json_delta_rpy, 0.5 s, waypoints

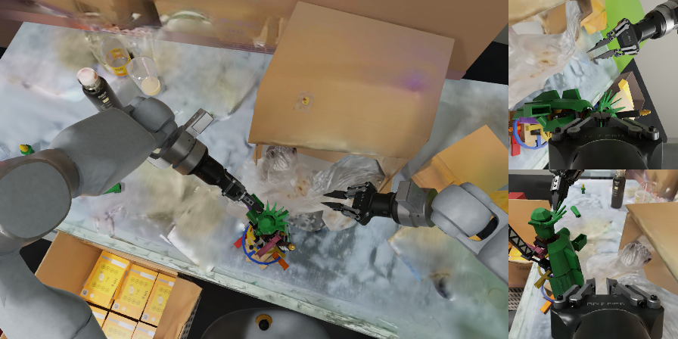R 398 -140 263, 30 70 -65, 93 -37 3, 17. L 369 15 314, -42 -70 -58, -57 -29 77, 3. Camera 151 36 1158, 34 -1 -94, -4 -100 0

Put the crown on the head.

{"right": {"position": {"x": -0.3, "y": 0.6, "z": 0.0}, "rotation": {"roll": 0.0, "pitch": 0.1, "yaw": 0.1}, "grip": 0.18}, "left": {"position": {"x": -4.2, "y": 5.4, "z": -0.2}, "rotation": {"roll": -0.2, "pitch": -0.3, "yaw": -0.3}, "grip": 0.00}}
